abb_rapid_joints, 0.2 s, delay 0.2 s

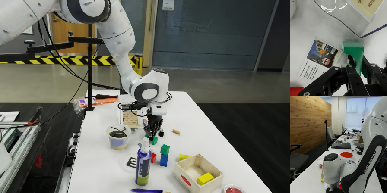R joints 33 53 -6 -100 9 153 68, 568 288 21, 0 0 -100, 73 69 0, 17. Camera 354 -507 607, 18 90 -41, 98 -15 9
MoveAbsJ [33.2,52.8,-6.1,-100.2,9.0,153.4,68.3], vmax, fine, tool0;
g_MoveTo 17.0;

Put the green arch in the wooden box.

MoveAbsJ [33.8,46.7,-6.7,-105.9,8.9,152.9,67.8], vmax, fine, tool0;
g_MoveTo 0.0;
